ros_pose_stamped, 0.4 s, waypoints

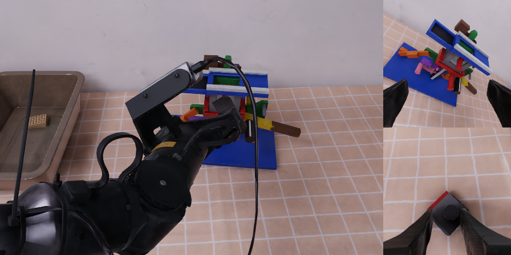R 474 -476 27, 63 3 -77, 1 -100 -3, 32. L 349 14 193, 87 -23 -44, 6 -82 57, 100. Camera 14 18 543, 68 2 -73, -1 -100 -3
right_pose: {position: {x: 0.4739, y: -0.4756, z: 0.0267}, orientation: {x: -0.942, y: -0.003, z: -0.335, w: 0.015}}
right_gripper: {position: 0.0323}
left_pose: {position: {x: 0.3494, y: 0.0145, z: 0.1929}, orientation: {x: 0.829, y: 0.176, z: 0.472, w: 0.242}}
left_gripper: {position: 0.1000}

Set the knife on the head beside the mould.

right_pose: {position: {x: 0.4793, y: -0.4779, z: 0.0318}, orientation: {x: -0.940, y: -0.006, z: -0.342, w: 0.005}}
right_gripper: {position: 0.0063}
left_pose: {position: {x: 0.3494, y: 0.0145, z: 0.1928}, orientation: {x: 0.829, y: 0.176, z: 0.472, w: 0.242}}
left_gripper: {position: 0.1003}
